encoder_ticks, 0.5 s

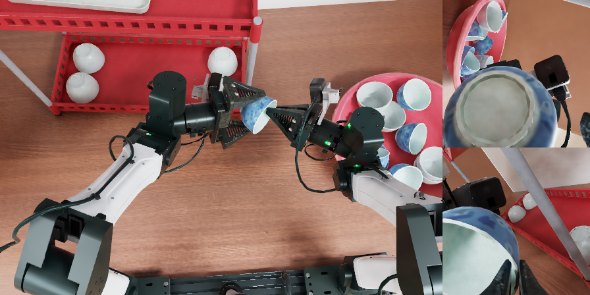R joints 2 87 27 53 -56 29, 344 -93 204, 52 85 -8, 68 -47 -57, 5. L joints -24 94 54 20 55 -87, 335 -47 233, 16 -97 -20, 28 -15 95, 96. Camera 33 38 899, 33 -2 -95, -6 -100 0
2066,3040,2359,2654,1416,2380,5,1775,3119,2658,2278,2672,1055,96

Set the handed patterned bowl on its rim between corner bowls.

2066,3040,2357,2656,1419,2380,0,1776,3129,2663,2270,2674,1059,34
